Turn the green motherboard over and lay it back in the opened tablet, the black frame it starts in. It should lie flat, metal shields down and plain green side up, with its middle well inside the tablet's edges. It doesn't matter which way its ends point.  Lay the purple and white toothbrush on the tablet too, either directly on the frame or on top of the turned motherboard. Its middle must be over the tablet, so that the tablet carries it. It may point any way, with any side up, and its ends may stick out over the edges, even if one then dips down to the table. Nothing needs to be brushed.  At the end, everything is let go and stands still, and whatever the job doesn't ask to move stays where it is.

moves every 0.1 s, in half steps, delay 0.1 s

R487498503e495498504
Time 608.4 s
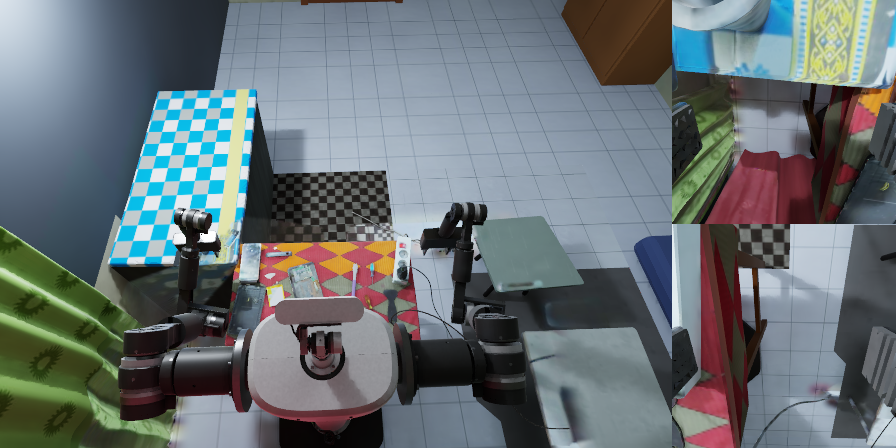C560 R595831409500600499600500505080e606811343 L377828404498600502600502509080e381810337

R456494512498500504500e484492515 L498504497
R410486522497500510500e465484530 L498506497
R368474527499498511500e448474543 L499504498
R336462527499496511500e434464552 L499504498
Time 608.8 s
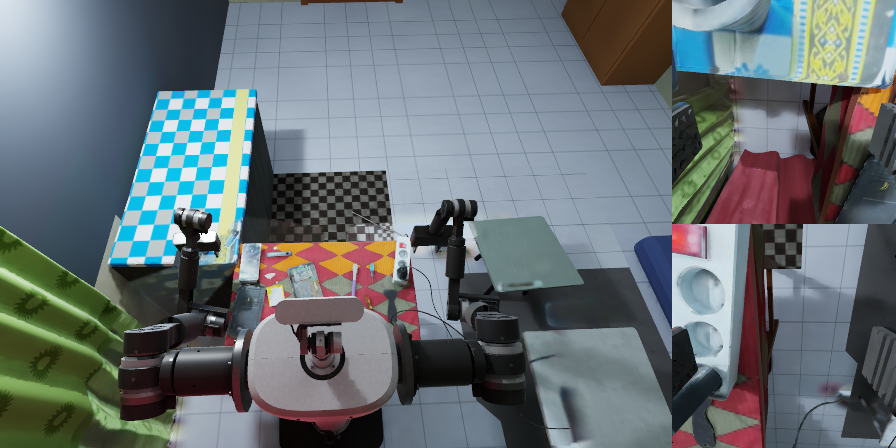C560 R581830411496600498600504504080e600809347 L377828404498600502600502509080e381810337

R314452518496496511500e422452559
R304442506495496507500e414442559
R303434491e413434558
R313430478500494497500e414428552
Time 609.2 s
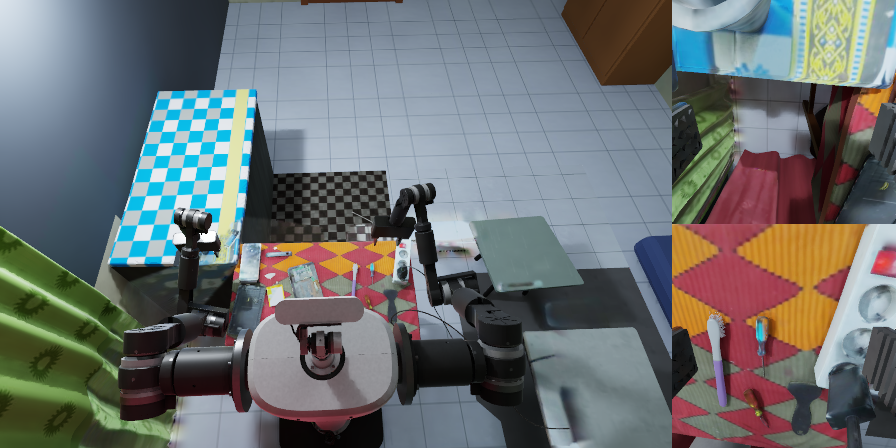C560 R547822414489599495599511503080e586801357 L377828404498600502600502509080e381810337

R333432468502494493500e419426546
R356440462505496491500e426426538
R385450460506498488500e437432529
R412460465506500488500e447440523
